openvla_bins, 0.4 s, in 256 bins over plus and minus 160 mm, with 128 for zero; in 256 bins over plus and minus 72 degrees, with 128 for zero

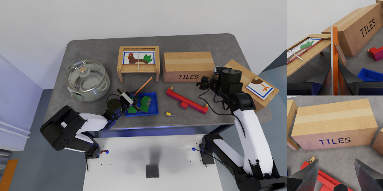R 310 -73 722, -5 -38 92, 99 8 9, 50. L -31 -23 820, 61 -64 46, 71 71 4, 8. Camera 862, -2 -47 -88

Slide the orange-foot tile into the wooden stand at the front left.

145 130 130 134 137 126 146 144 123 135 158 80 142 0
